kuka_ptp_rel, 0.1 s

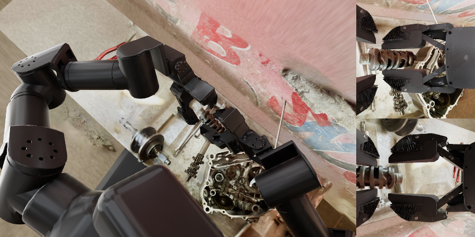R joints -37 -40 50 -134 -34 70 25, 340 20 179, 12 63 -76, 98 -18 0, 38. L joints -36 47 -47 -127 4 48 -71, 346 49 194, -10 -58 -81, -98 20 -2, 53. Camera 179 36 1007, 13 9 -99, 56 -83 0

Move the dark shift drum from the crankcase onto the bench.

R: GRIP(0.0)
L: PTP_REL {A1 0.13, A2 0.16, A3 0.17, A4 -0.05, A5 0.08, A6 -0.19, A7 0.00}
L: GRIP(11.9)
